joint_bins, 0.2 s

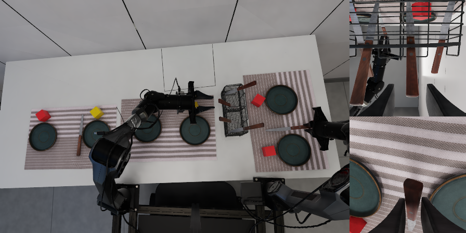R joints -43 98 -49 21 43 22, 246 -473 83, 24 11 -97, -96 -14 -25, 15. L joints -25 122 -77 -92 59 -53, 350 -78 182, -1 -96 -29, 100 -1 0, 33. Camera 146 -9 979, 20 8 -98, -5 -99 -9

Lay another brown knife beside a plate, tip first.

123 135 125 134 130 119 24 125 131 124 126 125 127 87
